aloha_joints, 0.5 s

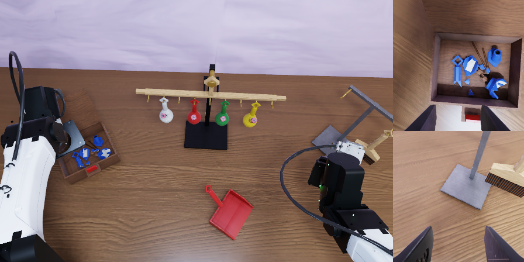R joints 3 70 36 -4 27 11, 348 -302 171, 73 -40 -55, -40 -91 12, 41. L joints 15 98 80 -48 -9 -15, 381 391 178, 35 26 -90, 55 -83 -3, 39. Camera 66 59 849, 47 -1 -88, 1 -100 2
[0.265, 1.708, 1.394, -0.836, -0.162, -0.256, 0.41, 0.058, 1.226, 0.627, -0.063, 0.463, 0.185, 0.43]

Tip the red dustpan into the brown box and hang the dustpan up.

[0.263, 1.719, 1.419, -0.788, -0.137, -0.221, 0.42, 0.201, 1.114, 0.584, -0.245, 0.239, 0.006, 0.44]
